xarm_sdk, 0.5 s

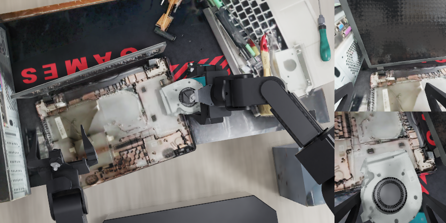R 486 -70 65, 13 60 -79, 99 -9 10, 83. L 448 238 117, 94 3 -35, 2 -100 -2, 99. Camera 363 16 1505, 7 -1 -100, -17 -98 0
right.set_servo_cartesian([486.1, -70.2, 64.6, 173.1, -37.4, 89.0])
right.set_gripper_position(704)
left.set_servo_cartesian([447.6, 238.5, 117.1, -176.2, -69.6, -2.4])
left.set_gripper_position(842)

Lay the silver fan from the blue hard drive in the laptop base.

right.set_servo_cartesian([486.4, 23.3, 59.6, 176.2, -38.4, 83.1])
right.set_gripper_position(355)
left.set_gripper_position(841)
